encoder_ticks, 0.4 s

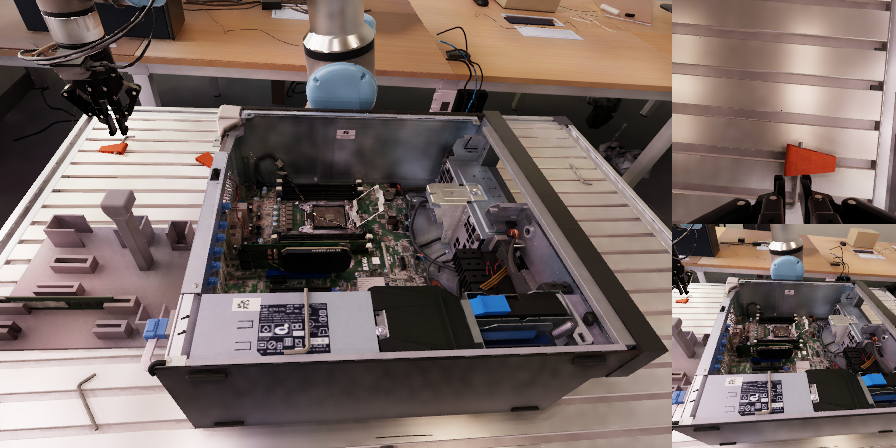R joints -6 -80 128 -137 -90 80, 89 -447 44, 0 1 -100, 8 -100 -1, 15. Camera 767 -94 484, -68 10 -73, 7 99 7
1982,1136,3499,491,1025,2955,15

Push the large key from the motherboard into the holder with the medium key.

2030,1085,3483,554,1025,2889,15
